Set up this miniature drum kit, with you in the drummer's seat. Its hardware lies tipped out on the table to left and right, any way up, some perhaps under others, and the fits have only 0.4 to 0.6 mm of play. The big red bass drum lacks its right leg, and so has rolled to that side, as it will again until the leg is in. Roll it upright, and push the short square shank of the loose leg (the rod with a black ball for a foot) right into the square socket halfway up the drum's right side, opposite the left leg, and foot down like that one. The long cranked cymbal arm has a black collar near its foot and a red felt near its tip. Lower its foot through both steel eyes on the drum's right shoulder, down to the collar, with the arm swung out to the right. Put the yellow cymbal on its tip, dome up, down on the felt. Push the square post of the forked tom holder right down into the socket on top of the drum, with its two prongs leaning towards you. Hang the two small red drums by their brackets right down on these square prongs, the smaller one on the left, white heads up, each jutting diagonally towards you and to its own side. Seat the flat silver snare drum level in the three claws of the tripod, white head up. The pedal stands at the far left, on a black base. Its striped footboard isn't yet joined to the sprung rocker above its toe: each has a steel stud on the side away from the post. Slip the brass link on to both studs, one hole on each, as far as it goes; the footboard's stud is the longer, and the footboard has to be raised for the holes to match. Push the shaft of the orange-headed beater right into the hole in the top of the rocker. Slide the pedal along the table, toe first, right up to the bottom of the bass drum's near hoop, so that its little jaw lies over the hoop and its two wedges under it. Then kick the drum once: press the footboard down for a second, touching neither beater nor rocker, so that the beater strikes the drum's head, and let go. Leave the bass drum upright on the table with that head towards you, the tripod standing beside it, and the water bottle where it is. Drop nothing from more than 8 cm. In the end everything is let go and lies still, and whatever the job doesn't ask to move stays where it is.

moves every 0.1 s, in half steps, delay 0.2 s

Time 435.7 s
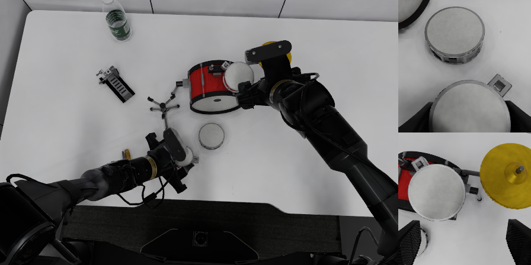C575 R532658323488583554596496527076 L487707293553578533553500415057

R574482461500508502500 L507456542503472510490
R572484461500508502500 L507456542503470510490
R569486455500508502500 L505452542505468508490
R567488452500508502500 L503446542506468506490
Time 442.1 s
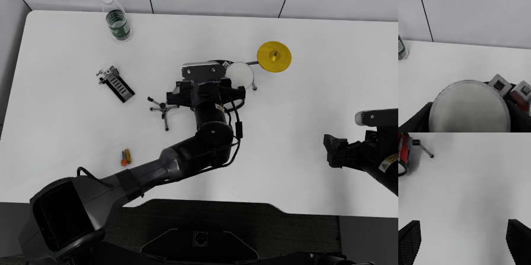C575 R569650291492582557599502510076 L499665331492555583600501509057

L498510504
L498510504
L498510502
L498508502
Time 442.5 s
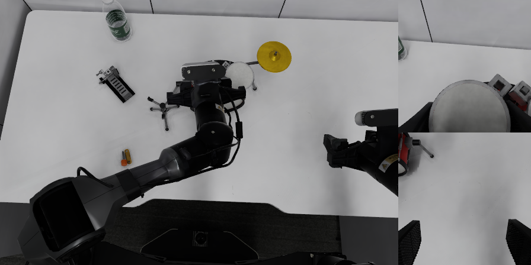C575 R569650291492582557599502510076 L499665331492555583600500509057

L498508502
L498508502
L498508502
L496506502
L498504502
L498502502
hold
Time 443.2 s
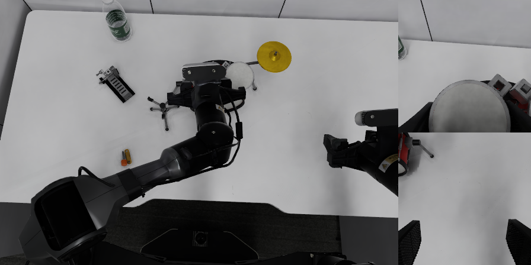C575 R569650291492582557599502510076 L499666331492555583600501509057

hold
hold
L498502502
L496504502
L498504502
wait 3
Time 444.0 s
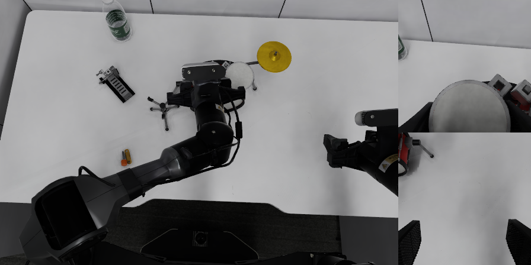C575 R569650291492582557599502510076 L499666332492555583600501510057

hold
hold
L500504500
L500504500
L500504500
L500504498
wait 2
L500500498
L498500496
L496500496
L494500496
L494498500
L496498502
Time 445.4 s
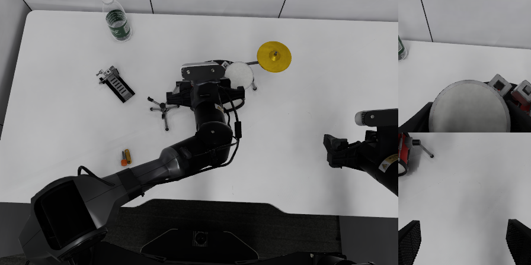C575 R569650291492582557599502510076 L498666332492555583600501509057

L500498502
L504498502
L504498498
L504500496
L500500496
L498500498
hold
L498498500
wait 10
L498498502
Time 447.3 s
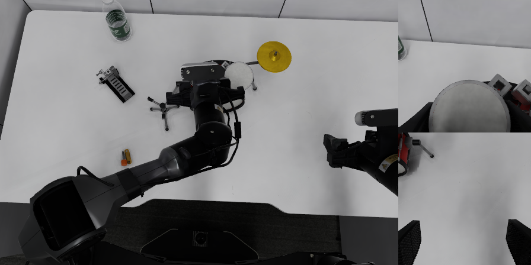C575 R569650291492582557599502510076 L498666332492555583600501509057

L498498504
L498498506
L500496506
L504498504
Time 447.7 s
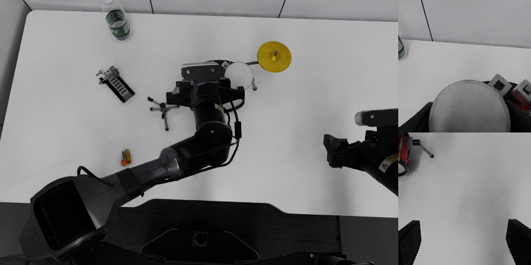C575 R569650291492582557599502510076 L498666332492555583600501509057

L506498500
L504500496
L502500494
L498500496
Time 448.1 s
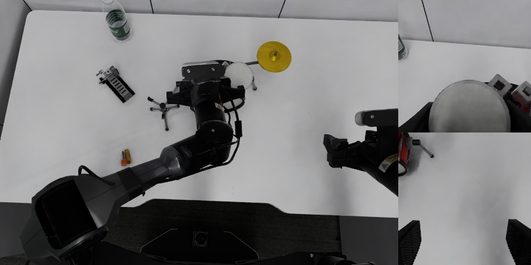C575 R569650291492582557599502510076 L498666332491555583600501510057

L494500496
L496498500
L498498502
L500498500
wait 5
L500500500
L500500500500504498490
hold
hold
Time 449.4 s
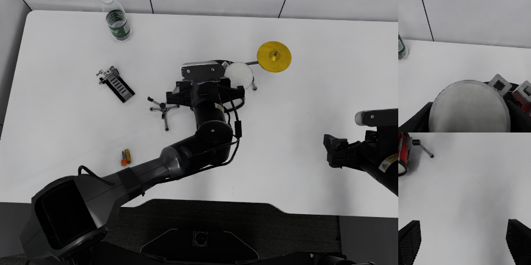C575 R569650291492582557599502510076 L498666332491555583600501510057

hold
hold
hold
hold
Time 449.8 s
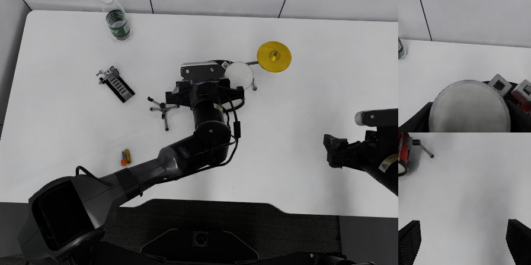C575 R569650291492582557599502510076 L498666332493555583600501508057

L500500500
L496500500
L494500502
L498498504
L502498504
L504498502
L508500499
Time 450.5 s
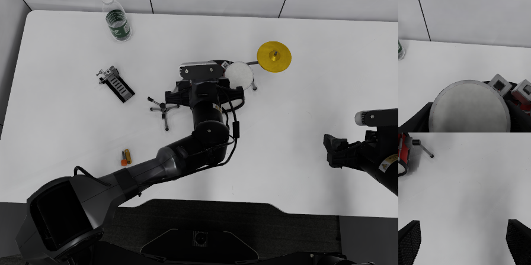C575 R569650291492582557599502510076 L498666332494555583600500507057

L506500496
L500502494
L498500496
L496500498
L498500500
L500500500
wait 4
L500500500500496502490
L500500502500494504490
hold
hold
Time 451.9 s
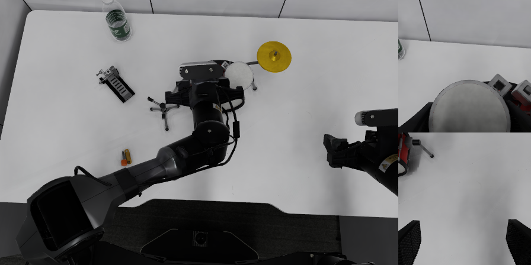C575 R569650291492582557599502510076 L498666332493555583600500508057

hold
hold
hold
hold
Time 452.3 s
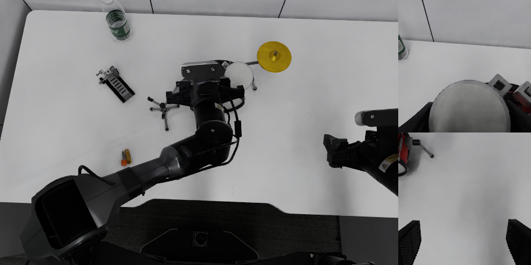C575 R569650291492582557599502510076 L498666332491555583600501510057

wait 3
L498500500
L496500502
L494500502
L496500504
L500500506
L504500504
L508502499
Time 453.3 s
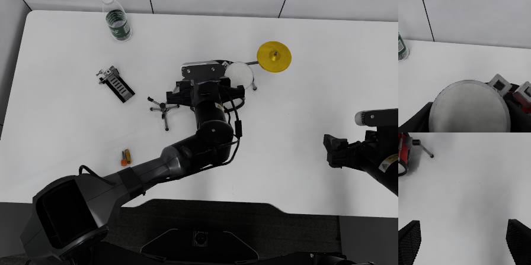C575 R569650291492582557599502510076 L498666332491555583599502510057

L502500496
L499496492
L496494494
L494494498
